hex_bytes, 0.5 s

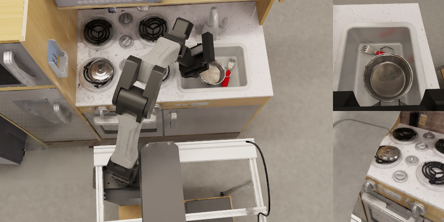R 101 1113 500, 65 76 1, 4 -2 -100, 33. Camera 1128, 0 95 30, 100 0 0

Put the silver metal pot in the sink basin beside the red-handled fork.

6E97F09518077FE804CD2
